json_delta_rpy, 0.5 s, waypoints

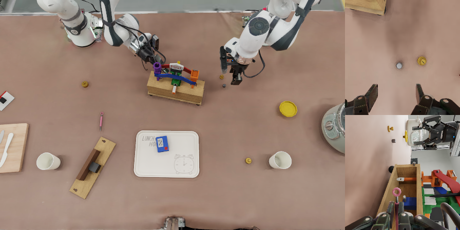R 270 -37 73, 65 74 -16, 11 12 99, 8. L 319 296 95, 2 -2 -100, -100 -1 -2, 60. Camera 852 20 1050, -33 -2 -94, -1 100 -2

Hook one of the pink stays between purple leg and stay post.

{"right": {"position": {"x": 0.1, "y": -0.2, "z": 0.1}, "rotation": {"roll": 0.0, "pitch": 0.0, "yaw": -0.1}, "grip": 0.00}, "left": {"position": {"x": -0.8, "y": 3.4, "z": -11.2}, "rotation": {"roll": 1.1, "pitch": 1.2, "yaw": 0.2}}}
